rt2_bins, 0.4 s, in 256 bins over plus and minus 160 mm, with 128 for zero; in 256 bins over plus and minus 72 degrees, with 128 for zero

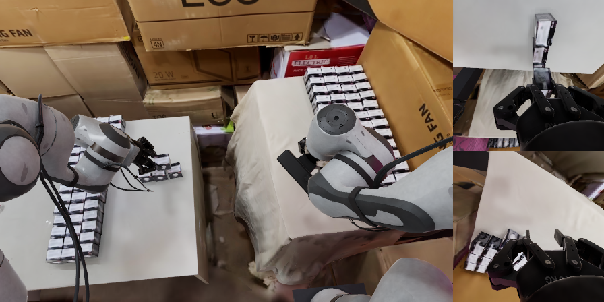R 388 -307 315, 11 -17 -98, 85 53 0, 57. L 524 183 136, 3 -50 -87, 100 8 -1, 32. Camera 71 -22 1136, 43 -4 -90, -8 -100 0

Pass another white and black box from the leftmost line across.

0 130 82 128 128 127 79 88 128 127 121 128 128 128 255
